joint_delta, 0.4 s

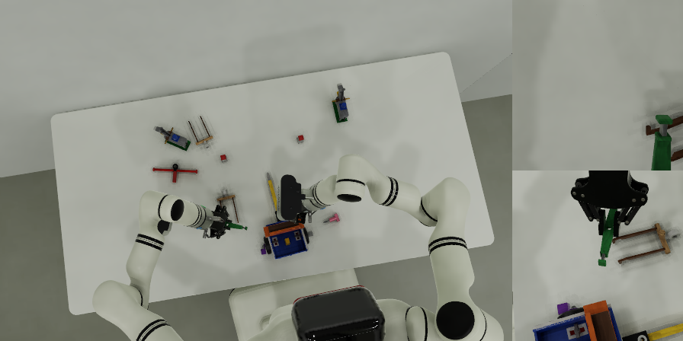R joints 61 100 -113 -91 69 93 -10, 296 -23 162, -2 32 -95, 96 -26 -11, 26. L joints -45 -87 123 68 -85 -80 -96, 305 155 79, -17 -33 -93, 90 -43 -1, 13. Camera 222 81 1385, 16 -3 -99, -25 -97 -1

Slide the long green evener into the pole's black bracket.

R500500500500500500500501 L459466474449460485447487
